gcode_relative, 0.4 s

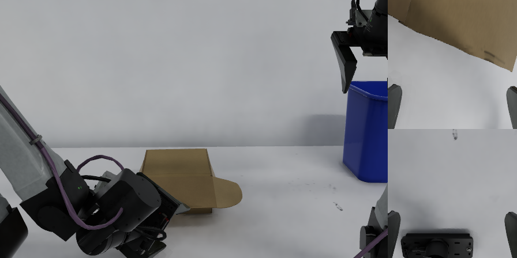R 270 -353 315, 45 0 -89, 0 -100 0, 87. L 131 42 70, 85 -36 -39, 17 -52 84, 87. Camera -398 -15 464, 94 2 -35, 2 -100 0

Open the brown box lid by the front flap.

T2 G91 G1 X2.5 Y-10.3 Z-7.2 A-6.6 B-1.9 C2.6 S87.0
